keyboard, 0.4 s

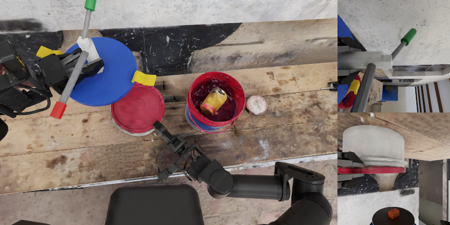R 1 765 211, -69 3 72, -3 -100 2, 14. L -163 466 305, 86 1 51, 51 0 -86, 30. Camera 865, 5 94 33, 100 -5 0

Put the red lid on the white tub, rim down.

R> z15 L> x30
